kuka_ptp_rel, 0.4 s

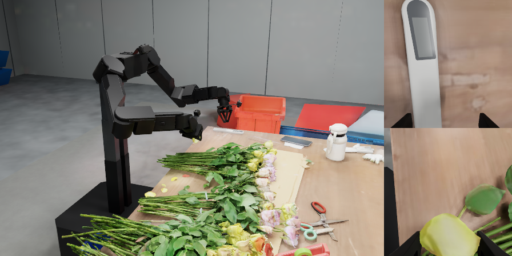R joints -53 44 70 -93 -59 35 42, 418 -107 107, 11 64 -76, 99 -16 1, 46. L joints 26 -34 -18 89 52 15 -89, 468 293 74, 20 -27 -94, -5 -96 26, 54. Camera 973 -1739 788, -31 89 -34, 94 33 0

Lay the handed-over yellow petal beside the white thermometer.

R: PTP_REL {A1 3.67, A2 -9.43, A3 -0.58, A4 0.31, A5 3.81, A6 -8.20, A7 -3.89}
R: GRIP(44.1)
L: PTP_REL {A1 4.29, A2 0.54, A3 -7.83, A4 4.22, A5 22.22, A6 8.89, A7 0.22}
L: GRIP(36.7)
